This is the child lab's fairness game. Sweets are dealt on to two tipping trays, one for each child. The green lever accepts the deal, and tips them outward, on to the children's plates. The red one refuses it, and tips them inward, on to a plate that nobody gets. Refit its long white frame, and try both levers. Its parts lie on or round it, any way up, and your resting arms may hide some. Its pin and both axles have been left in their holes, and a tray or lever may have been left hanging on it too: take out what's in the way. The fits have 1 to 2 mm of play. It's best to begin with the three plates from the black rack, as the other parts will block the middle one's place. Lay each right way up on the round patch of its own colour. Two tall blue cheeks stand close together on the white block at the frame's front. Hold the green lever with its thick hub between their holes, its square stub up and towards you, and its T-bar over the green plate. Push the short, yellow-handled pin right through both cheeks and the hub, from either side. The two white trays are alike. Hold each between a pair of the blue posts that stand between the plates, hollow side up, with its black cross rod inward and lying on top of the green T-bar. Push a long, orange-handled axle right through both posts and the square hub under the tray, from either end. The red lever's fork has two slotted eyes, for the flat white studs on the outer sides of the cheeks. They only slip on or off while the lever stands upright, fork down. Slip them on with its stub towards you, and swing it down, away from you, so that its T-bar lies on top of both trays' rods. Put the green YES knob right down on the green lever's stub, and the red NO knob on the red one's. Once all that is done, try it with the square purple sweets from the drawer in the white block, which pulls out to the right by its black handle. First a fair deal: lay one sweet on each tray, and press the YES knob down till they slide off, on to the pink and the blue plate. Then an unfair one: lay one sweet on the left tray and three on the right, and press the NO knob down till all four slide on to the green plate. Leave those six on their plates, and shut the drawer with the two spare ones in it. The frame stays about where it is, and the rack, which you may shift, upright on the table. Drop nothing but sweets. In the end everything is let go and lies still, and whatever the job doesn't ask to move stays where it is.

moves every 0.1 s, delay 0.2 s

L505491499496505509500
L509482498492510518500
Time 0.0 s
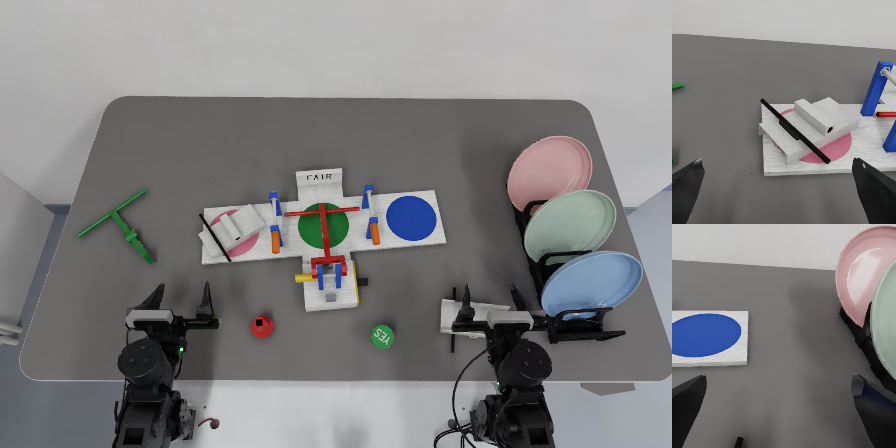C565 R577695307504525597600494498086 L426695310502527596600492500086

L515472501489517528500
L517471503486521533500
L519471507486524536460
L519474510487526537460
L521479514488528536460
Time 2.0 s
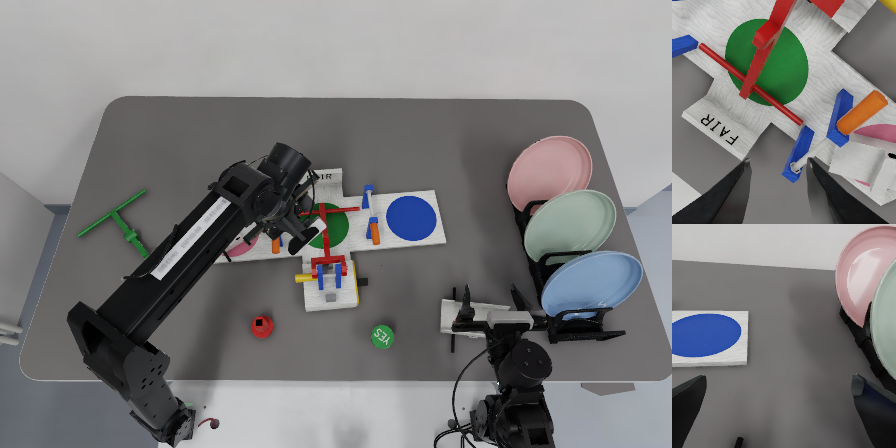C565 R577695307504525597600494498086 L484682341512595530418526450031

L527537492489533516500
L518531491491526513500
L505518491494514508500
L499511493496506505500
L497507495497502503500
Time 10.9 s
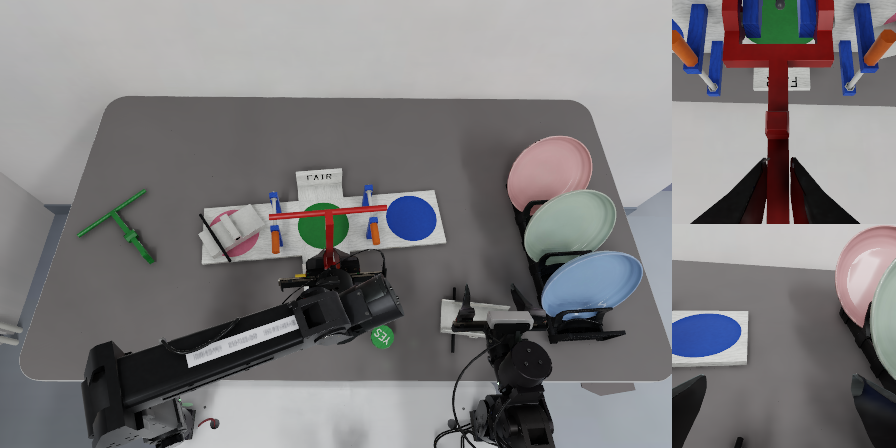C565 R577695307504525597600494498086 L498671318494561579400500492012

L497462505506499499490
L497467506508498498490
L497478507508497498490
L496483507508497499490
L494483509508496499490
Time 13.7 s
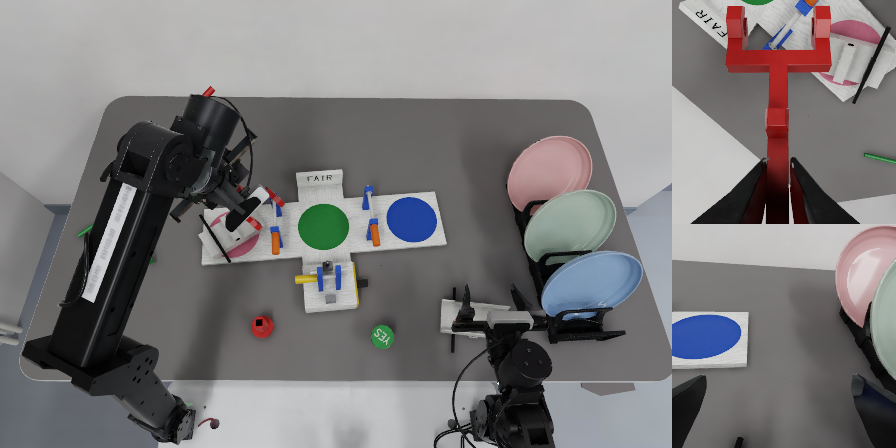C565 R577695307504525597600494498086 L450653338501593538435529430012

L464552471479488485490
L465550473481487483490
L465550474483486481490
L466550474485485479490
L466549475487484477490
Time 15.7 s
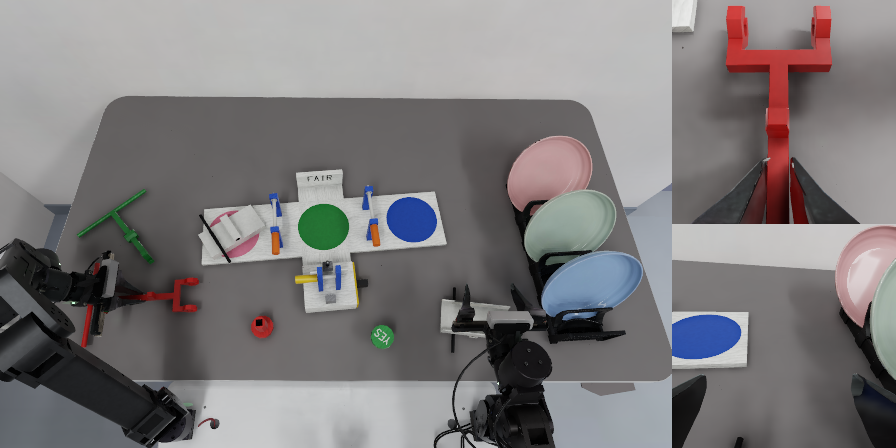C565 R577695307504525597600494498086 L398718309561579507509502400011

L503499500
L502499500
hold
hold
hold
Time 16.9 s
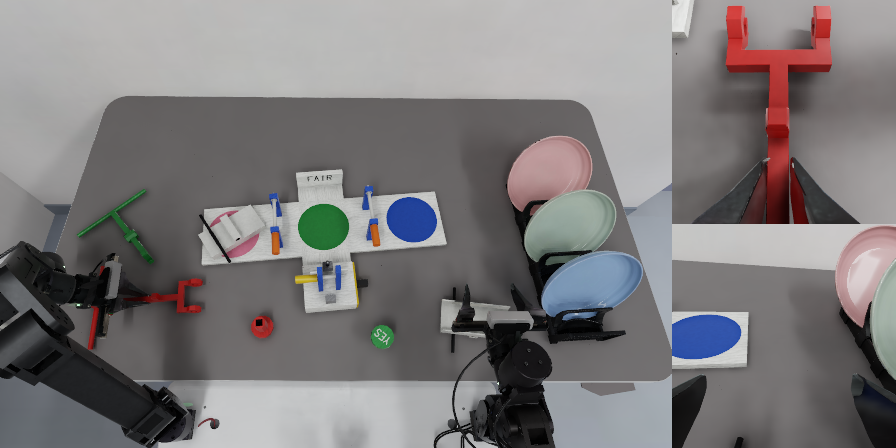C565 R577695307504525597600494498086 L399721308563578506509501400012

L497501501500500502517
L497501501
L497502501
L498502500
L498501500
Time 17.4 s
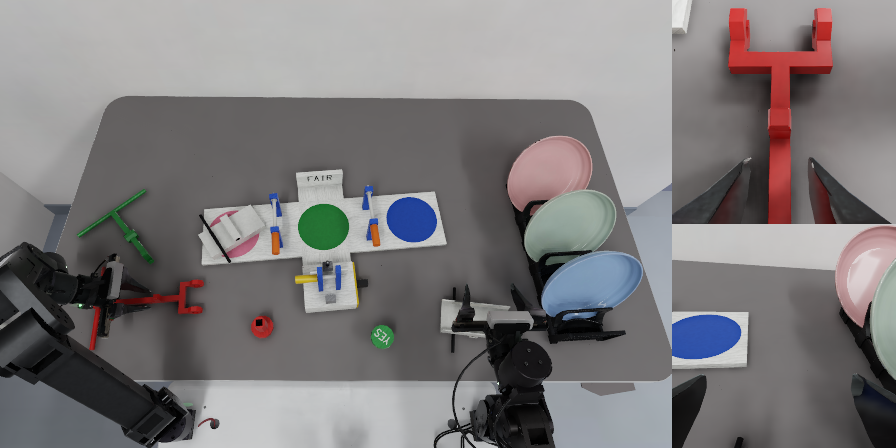C565 R577695307504525597600494498086 L399722309562578507510501400032

hold
hold
hold
hold
R511498498497507502500 L492490499
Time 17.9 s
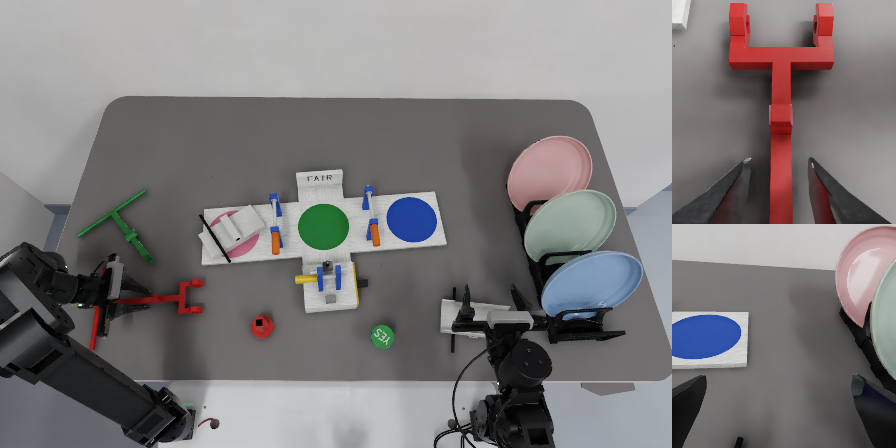C565 R577695307504525597600494498086 L399722309561579506509501400032

R522495497494514504500 L484481498
R537489494490524506500 L483476496
R545484493489530508500 L486477494
R549484491488532509460 L493486495
R548486491489532509460 L499494496
R537489493491525507462 L502499497
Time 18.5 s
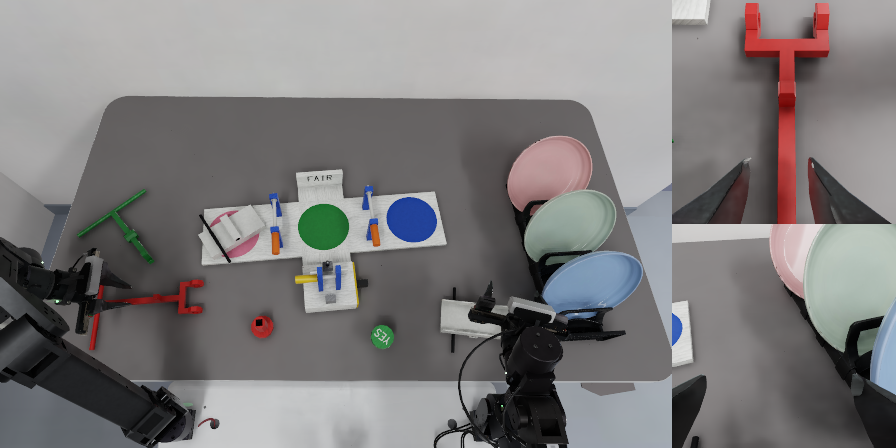C565 R592692305533543584593499464073 L391713309560580508510502401032

R527491494494519505481 L501500498
R514494496497510503492
R506495498500505501500
R502496500
R501495501
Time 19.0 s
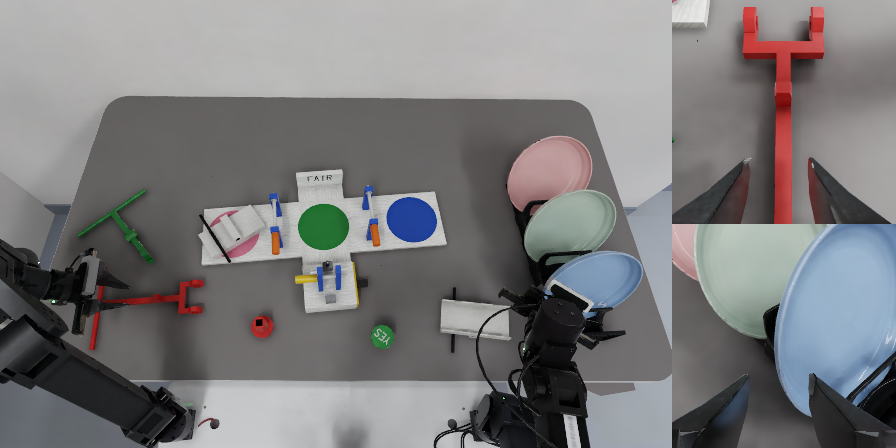C565 R603691302549554568581500441035 L392713308561579507510501400032

R501495501
R501494501
R501495501
R501498500
hold
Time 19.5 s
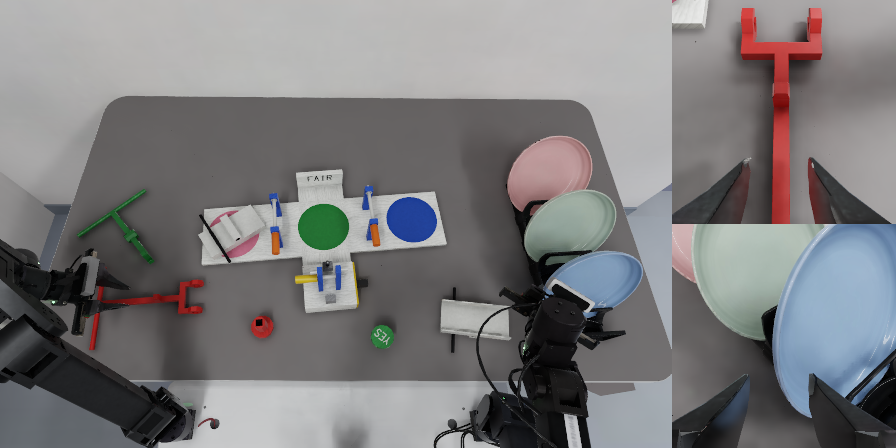C565 R604689302550553568580500441035 L392713308561579507510501400032

hold
R504503508
R508507517501499501500
R509509521
R509510519
R508510516
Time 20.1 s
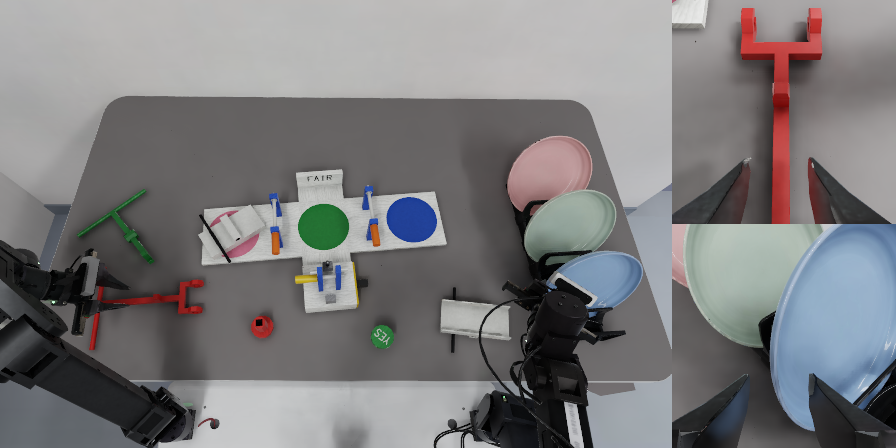C565 R607691306550554568580502440035 L392713308561579506510501400032

R507510514
R503507509500499499466
R500504504500499499466
R499502500500499499479
R500503499
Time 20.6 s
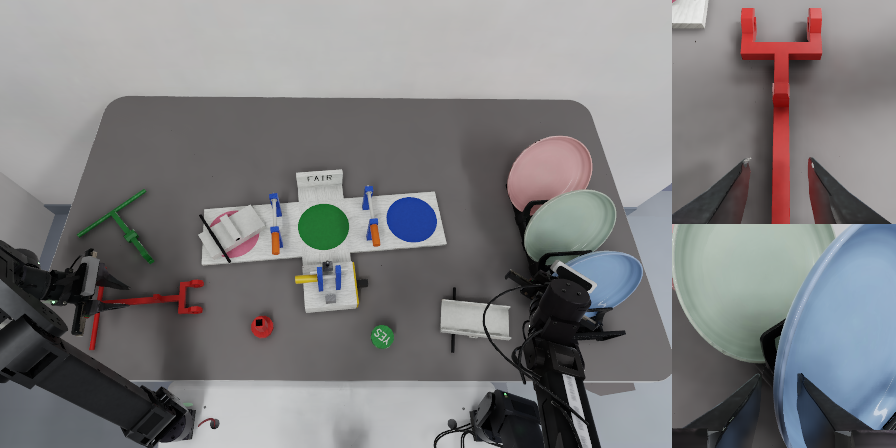C565 R609694312550553569580502440005 L392713308561579506510501400032

R500503499
R500503499
R500492502
R500483505
R500472508
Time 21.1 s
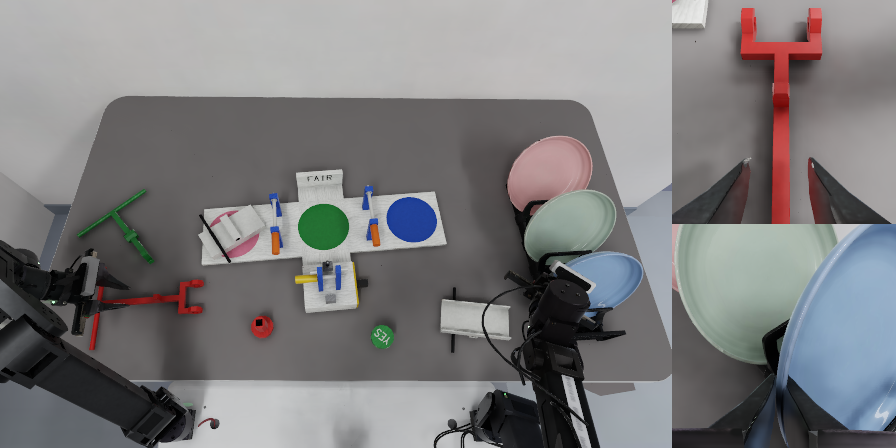C565 R609694312549553569581502441005 L392713308561579506510501400032

R500467510
R500465510
R499467509
R500471508
R500475506
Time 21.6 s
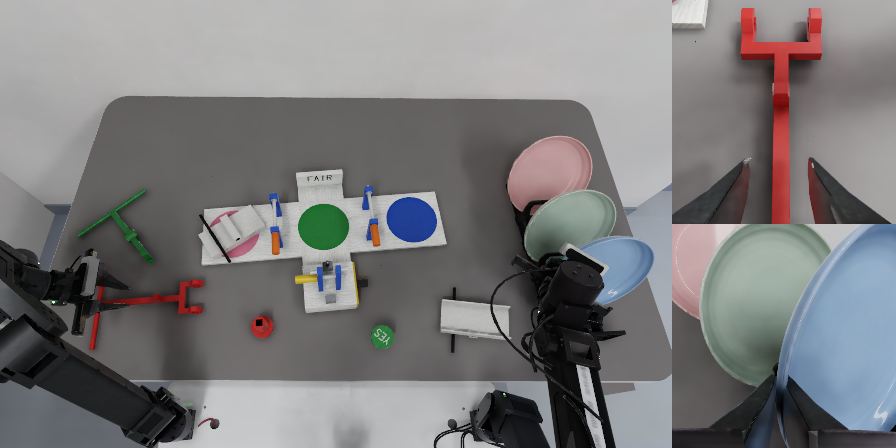C565 R609681316549554569581501441005 L392713308561579506510501400032

R500485503
R500492501
R500496501
R501495501
R501494501
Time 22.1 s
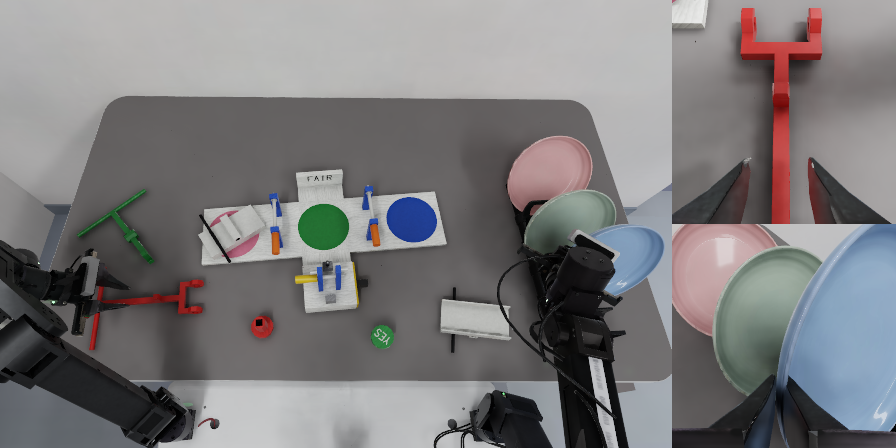C565 R609676317549555568581501441005 L392713308561579506510501400032

R501496501
R501497501
R500498500
hold
hold
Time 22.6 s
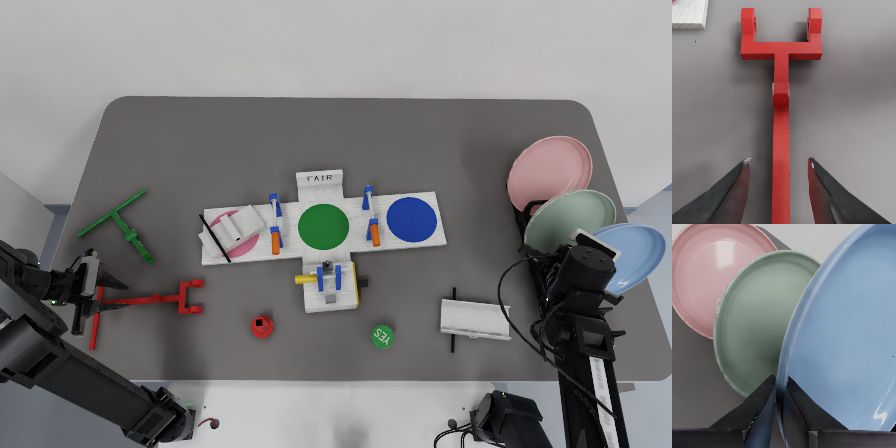C565 R609675318550554568581501441005 L392713308561579506510501400032

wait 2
R488501504495493497497
R475502507489486493497
R460504511482477487497
R453506511478473483497
R449506512477470481497
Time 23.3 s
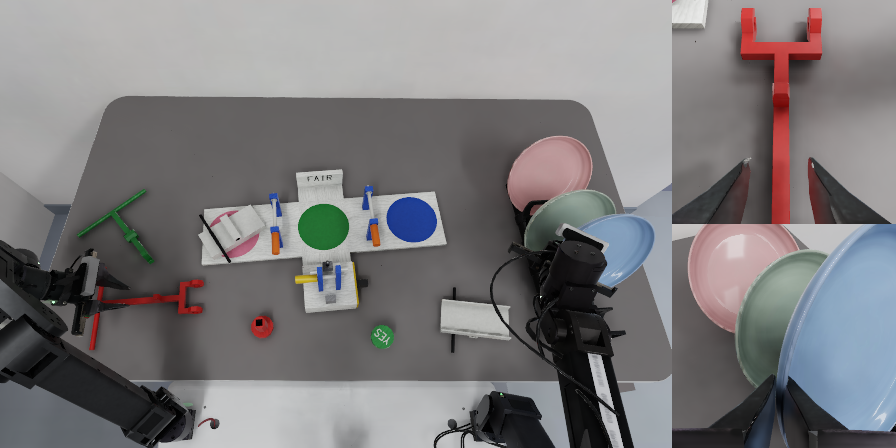C565 R600675321543557570589489455005 L392713308561579506510501400032

R450504511478469479497
R451504510479468478497
R452503510480468478497
R452504510481467478497
R453504510482467477497
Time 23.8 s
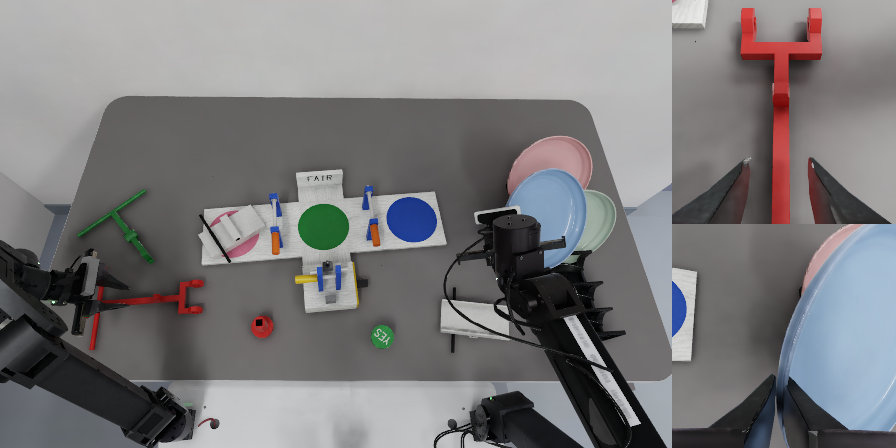C565 R576676328526570567589456511005 L392713308561579506510501400032

R454510510483467477497
R454516510484466477497
R456530509486467477497
R457540509487467478497
R467545508490474483497
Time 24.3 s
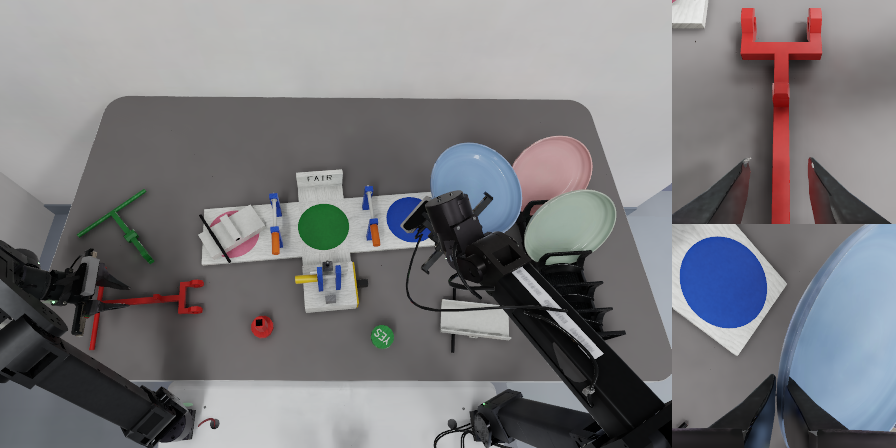C565 R553681334517578560550441563005 L392713308561579506510501400032

R476545507493481488497
R488538503496490494497
R495533500498495497497
R499519498
R500510498
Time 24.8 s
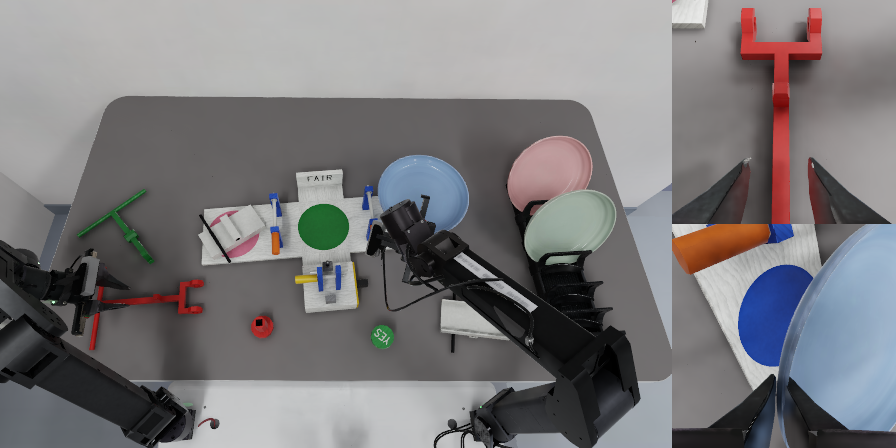C565 R543698337515581557521441578005 L392713308561579506510501400032

R500505498
R501506497
R501506497
R501506497
R501505497
R501504498
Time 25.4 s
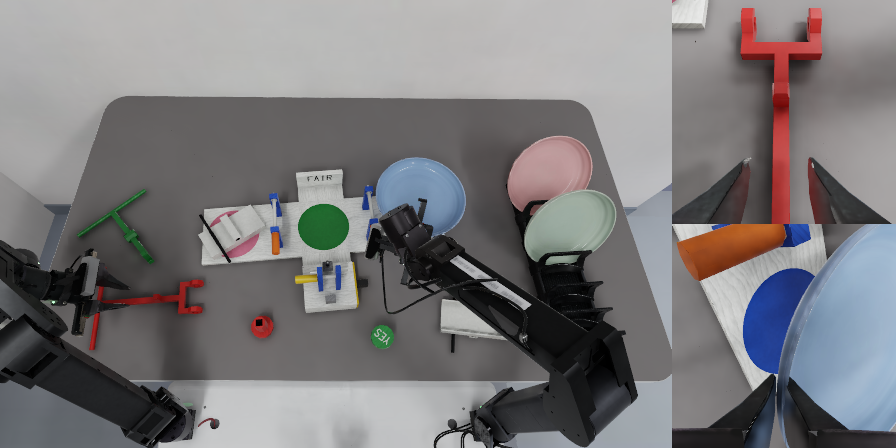C565 R543700337515581557521441578005 L392713308561579506510501400032

R500503498
hold
hold
hold
hold
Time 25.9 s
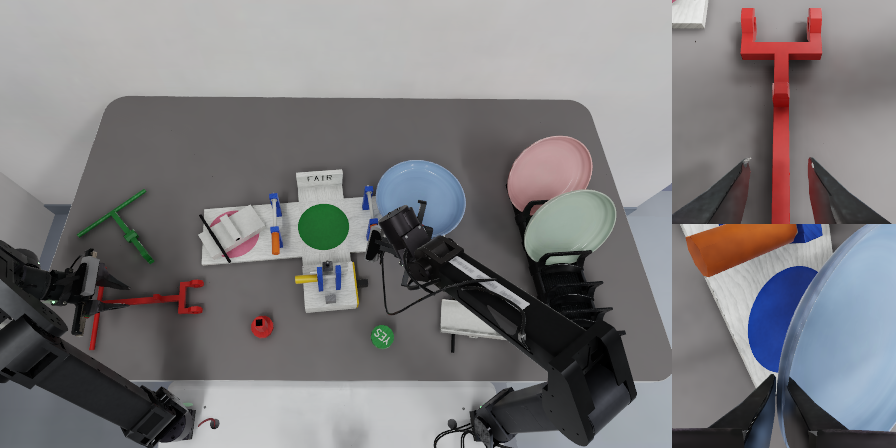C565 R543701336515581556520442579005 L392713308561579506510501400032

R500512499
R500523499499500501497
R499532500
R498533503
R498529505
R499523505
R499515505
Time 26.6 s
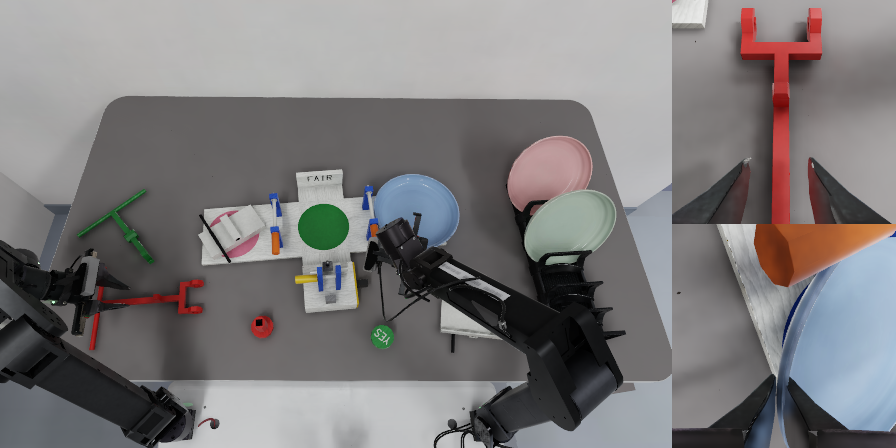C565 R543715335515583554519444581005 L392713308561579506510501400032

R499512504
R500506503502500501515
R500502502501500501515
R501501500500500500511
hold
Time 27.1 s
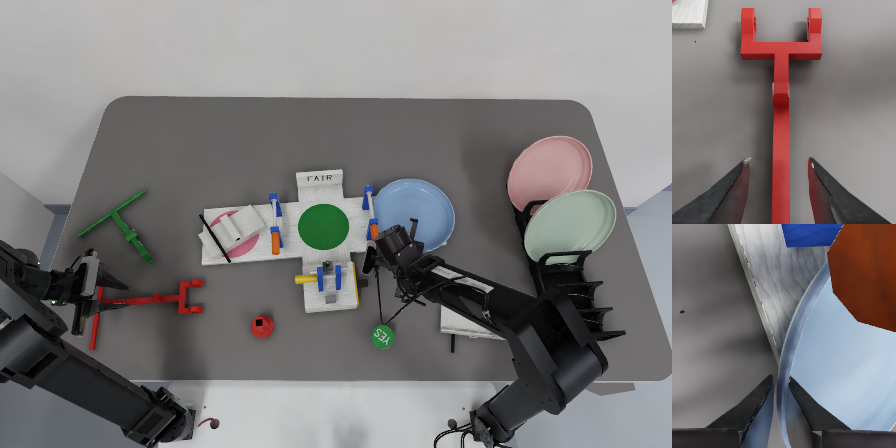C565 R543720336514582556520442579017 L392713308561579506510501400032

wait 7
R498490492
R497479485
R508470483504509506500
R521469485508518511500
R538475492514528516517
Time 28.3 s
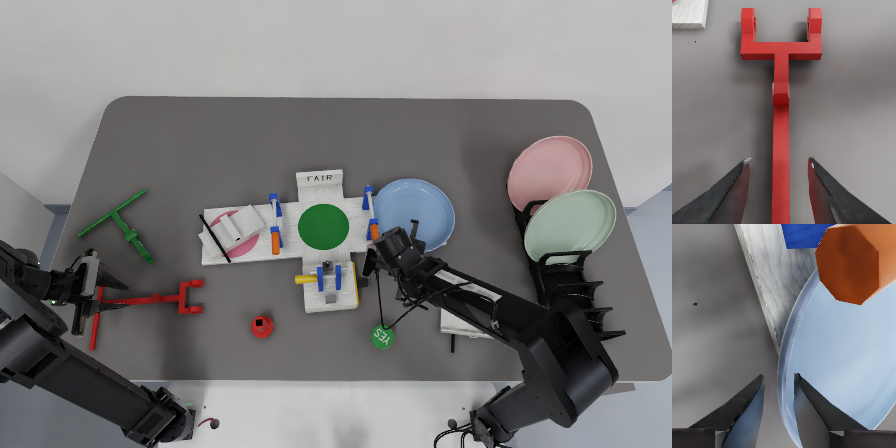C565 R543714332513581557523442578018 L392713308561579506510501400032

R546481498517533520517
R550482503521535522510
R548479505524535523500
R548478506525534523500
R549478506526534524500
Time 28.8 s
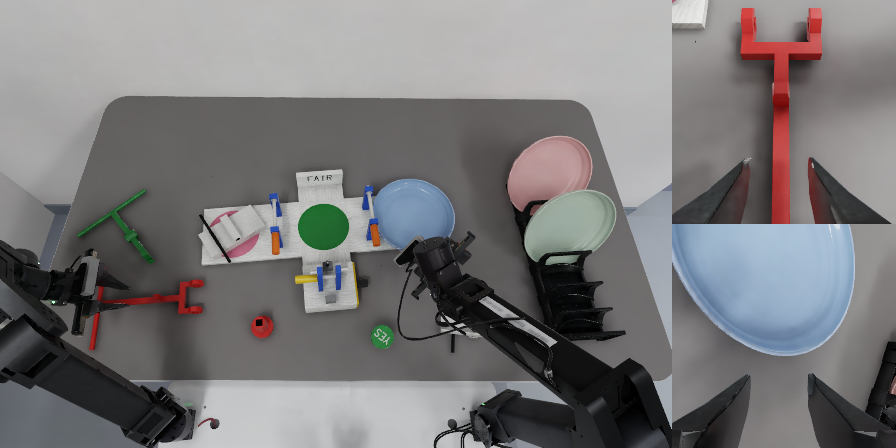C565 R563705330523569568569439539034 L392713308561579506510501400032

R550478506528533524500
R550477505529532523500
R550476505531531522500
R550475504532530521500
R541479504527524517500
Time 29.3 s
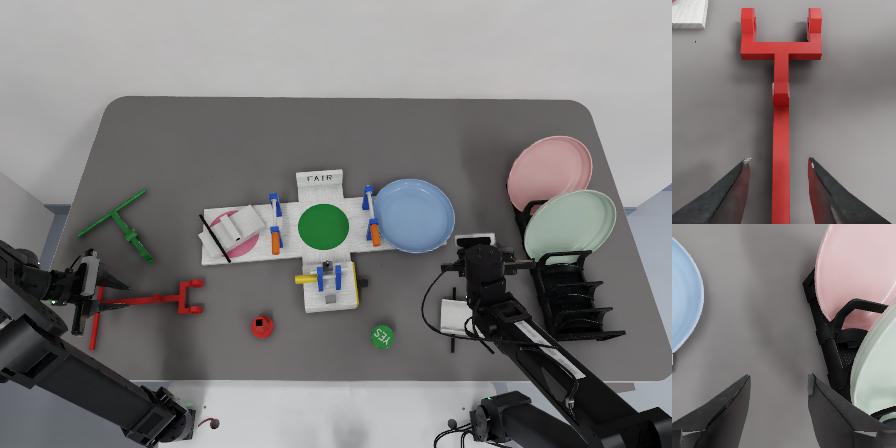C565 R587698331541550577590464475034 L392713308561579506510501400032

R532481503522518513500
R517488502513510508500
R507493501507504504500
R501497500503501501500
R500498501
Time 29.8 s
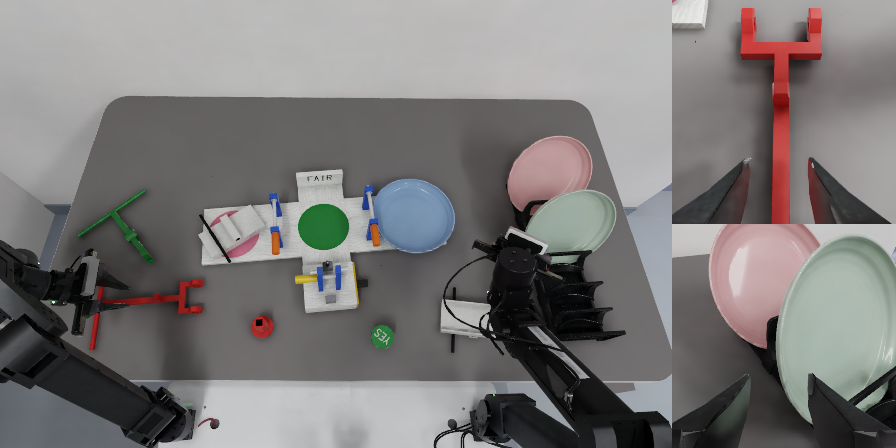C565 R599692332553537577584490447034 L392713308561579506510501400032

R500497501
R500497501
R500497500
R500497500
hold
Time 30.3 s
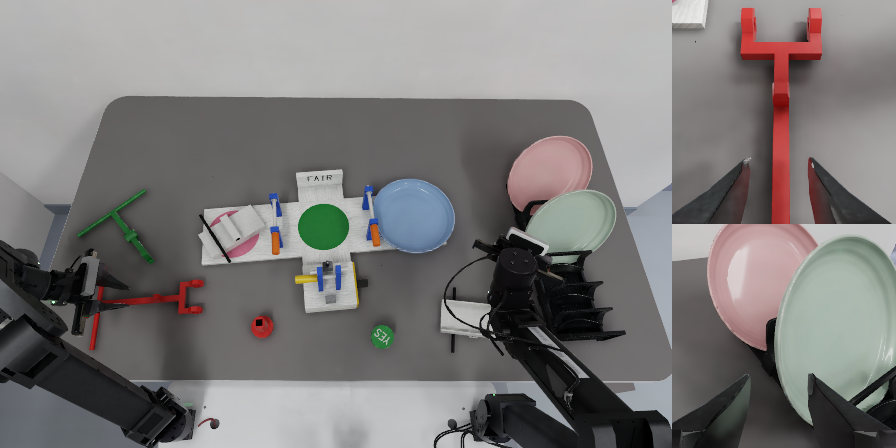C565 R599692332553536577584491447034 L392713308561579506510501400032

hold
hold
R506504510501501500500
R512508520503501500500
R515508525503500499500
R513503526504499499500
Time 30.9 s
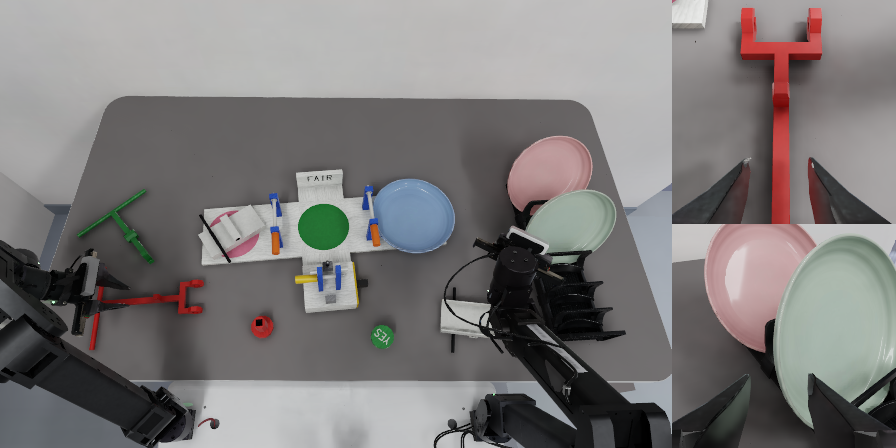C565 R602694334554536576583491445034 L392713308561579506510501400032

R511501523503499499500
R510502520
R506501512501499499466
R502500506500499500466
R500499502500499500480
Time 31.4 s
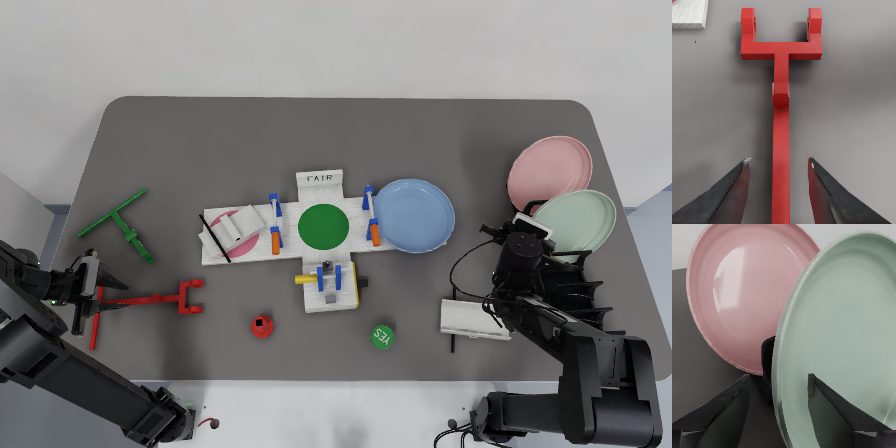C565 R607697343555533577583493444021 L392713308561579506510501400032

R502500500
R502501500
R502502499
R501492503
R500482506
R500472509
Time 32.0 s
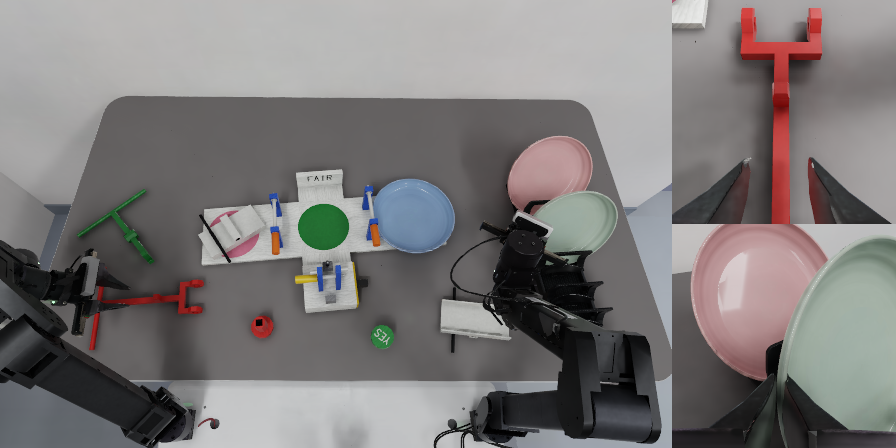C565 R607696344553533578584493446004 L392713308561579506510501400032

R500467511
R499467512
R499468511
R498472509
R499474508
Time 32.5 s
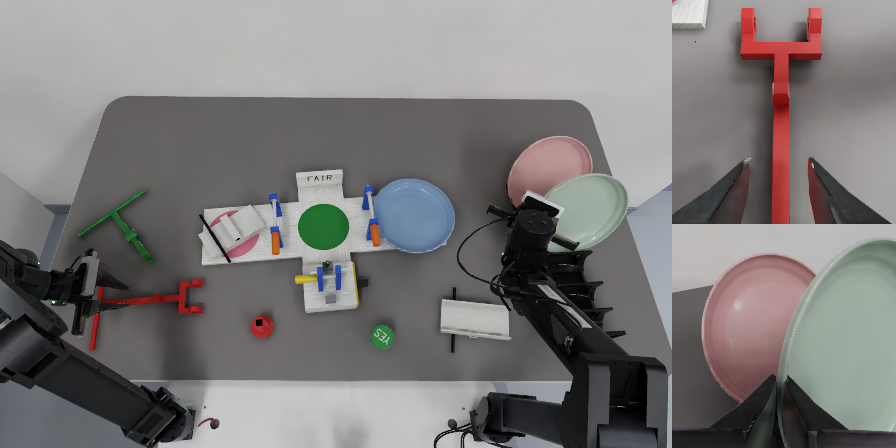C565 R607683349554534577583492445004 L392713308561579506510501400032

R499484505
R499491503
R499495501
R500494502
R500494502
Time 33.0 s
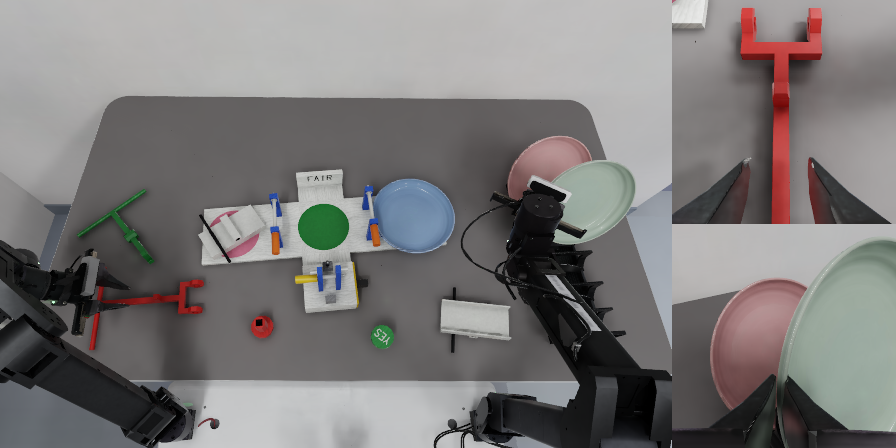C565 R607678351554535577583492445004 L392713308561579506510501400032

R500493502
R500494502
R500495501
R500497501
hold
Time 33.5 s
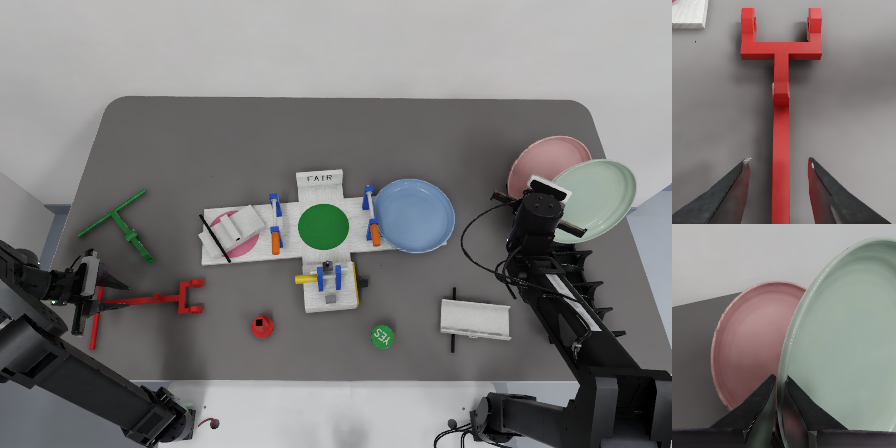C565 R607677351554534577583492445004 L392713308561579506510501400032

hold
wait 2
R487501498495493496497
R474502496489486493497
R456506493482477488497
R447511490476471485497
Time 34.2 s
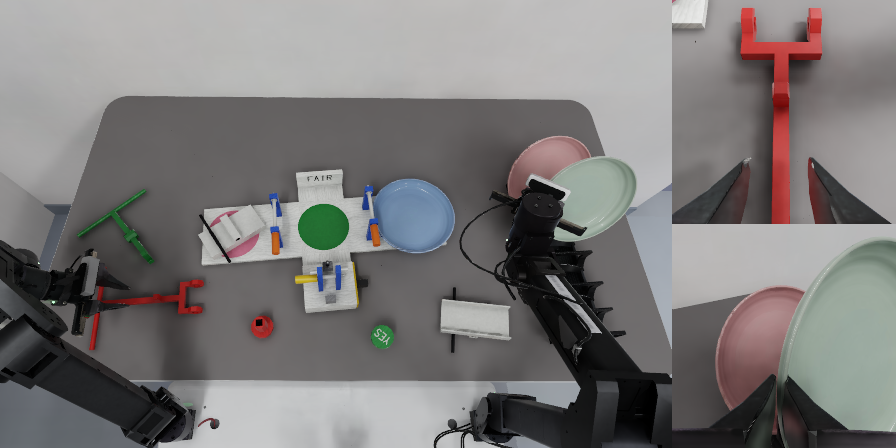C565 R603675351550534580586487451004 L392713308561579506510501400032

R441511489476467483497
R441510488477466482497
R441511487478464481497
R441510487479464481497
R441510486481463482497
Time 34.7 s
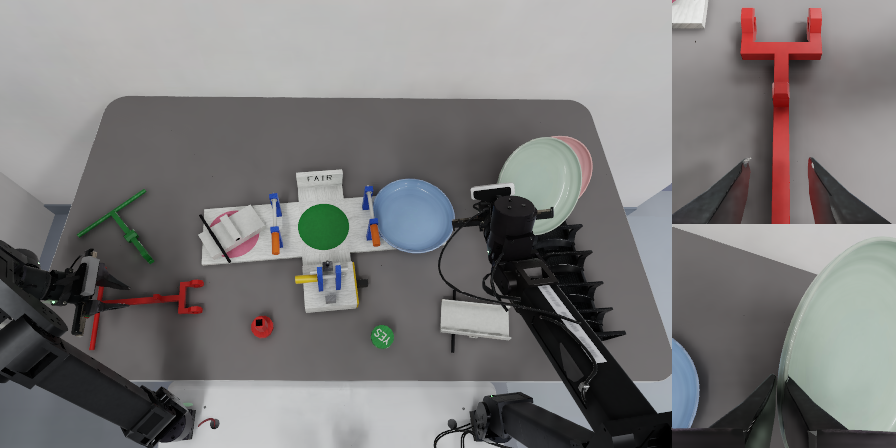C565 R576678347520553583590457506004 L392713308561579506510501400032

R441510486483462483497
R441511485484461483497
R441510485485460484497
R441509484487460485497
R441510483488459486497
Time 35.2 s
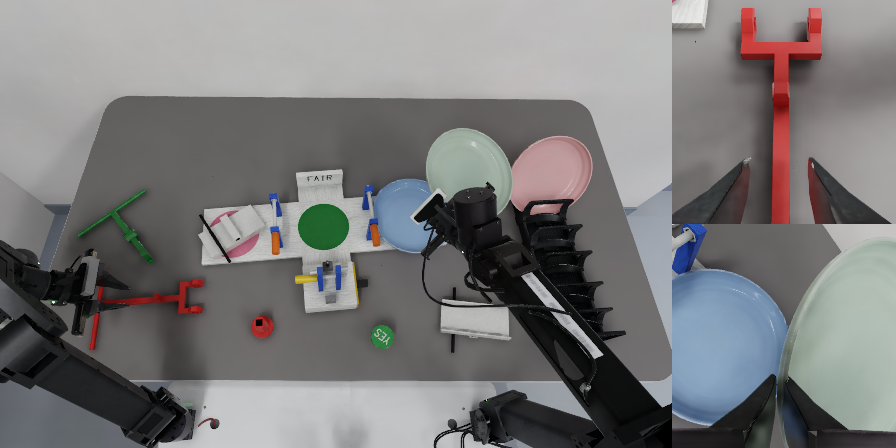C565 R549679342490571570555445563004 L392713308561579506510501400032

R440509482489458487497
R440509482489458488497
R441509481490457489497
R441510480490457490497
R450516481491462493497
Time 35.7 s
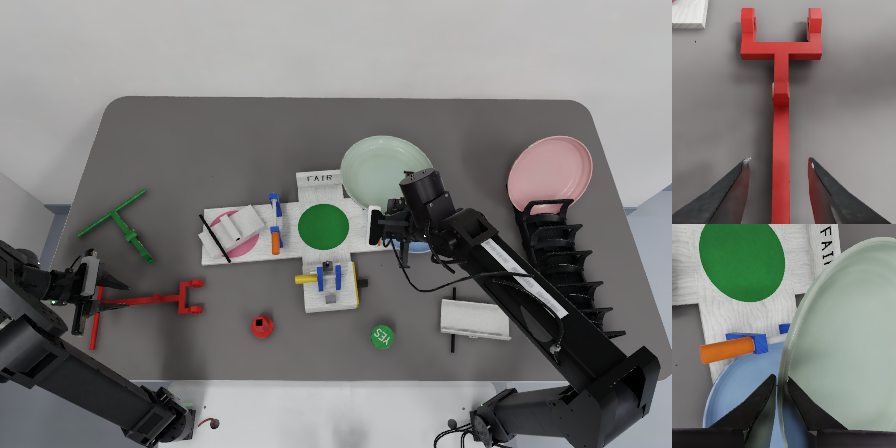C565 R521681338468583545494451587004 L392713308561579506510501400032

R458522482492468495497
R478527487494481497497
R490528490496491499497
R498519494497497500497
R499511495497498500497
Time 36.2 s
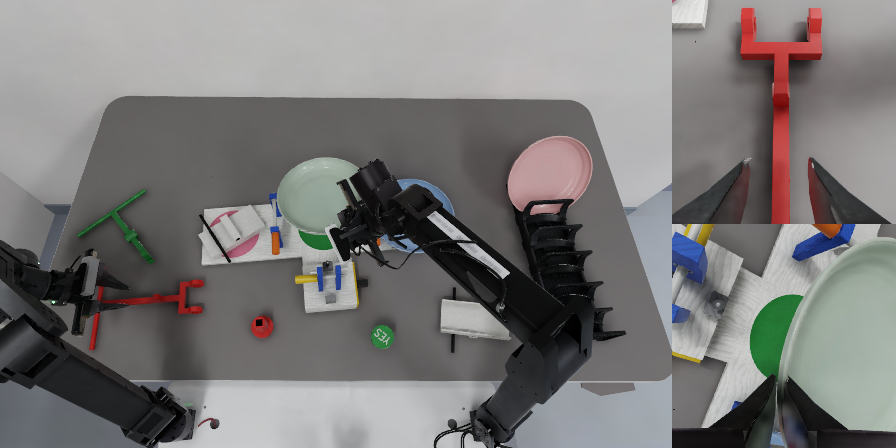C565 R505688334461589525456458580004 L392713308561579506510501400032

R499506495497499501497
R500506494496499500497
R500506493496499500497
R500507493496499500497
R500505494497499501497
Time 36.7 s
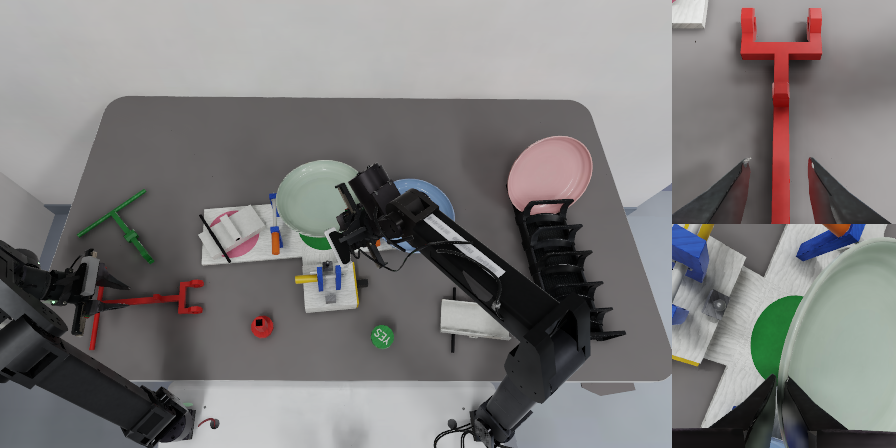C565 R505690334461589525456458579004 L392713308561579506510501400032

R500504496
R500502498
hold
hold
R500513501498501499497
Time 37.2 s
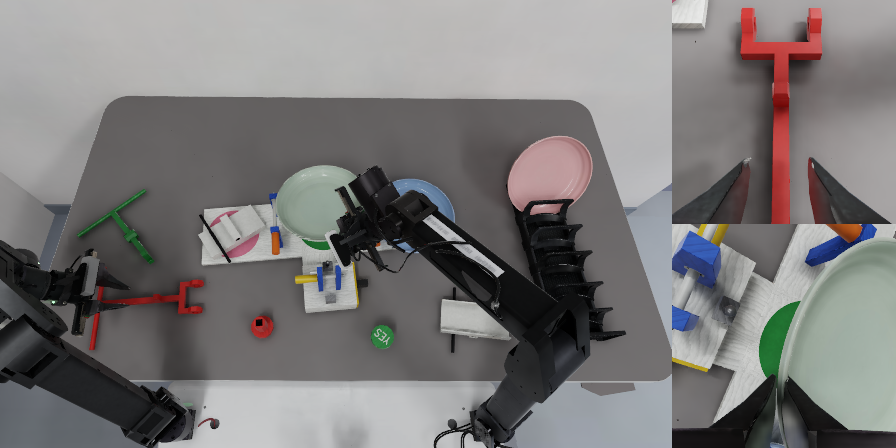C565 R505691333460589522455460580004 L392713308561579506510501400032

R499524502496502499497
R499535502497502499497
R499538502
R498534503
R497529504
R497519504
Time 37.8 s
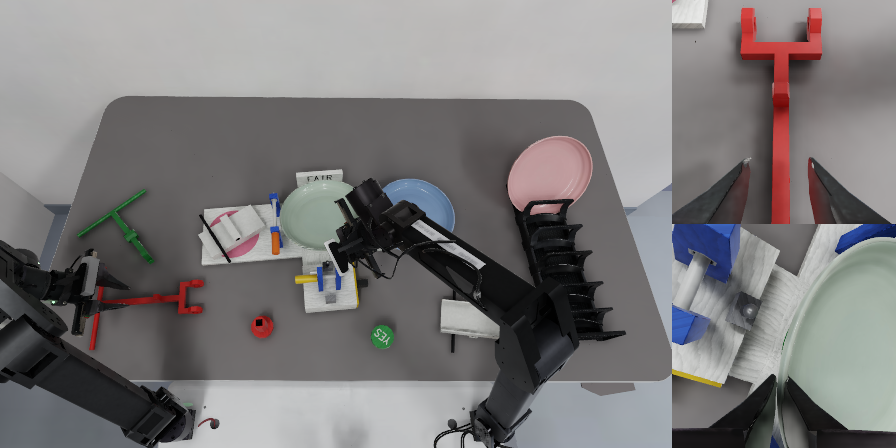C565 R505707332462591518456465582004 L392713308561579506510501400032

R498514503
R499506503501501501515
R499502502500501501515
R500501501500501501512
hold
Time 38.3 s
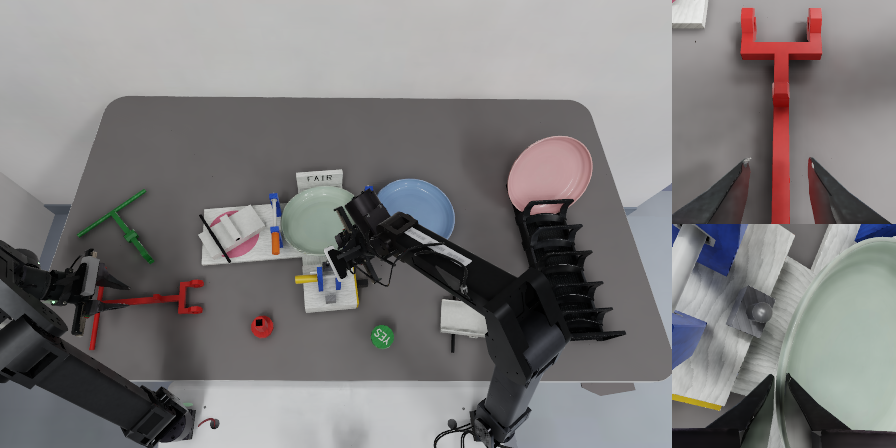C565 R505712333461590520456463582017 L392713308561579506510501400032

hold
hold
hold
hold
hold
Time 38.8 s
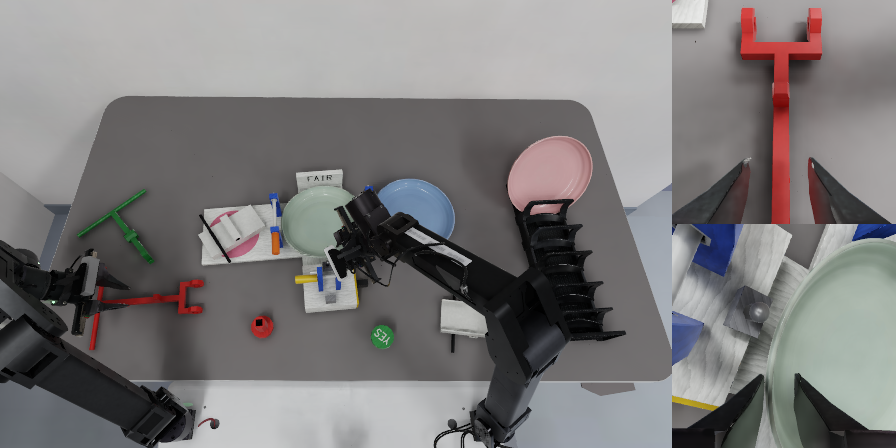C565 R504713333461590520457463582018 L392713308561579506510501400032

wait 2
R505489497 L497499508493492502500
R510478495 L494499515485485504500
R512471493 L492499523477476507500
R511473493 L491499526472470509500
R507483495 L490498528471465510500
R503492498 L489499527472462511500
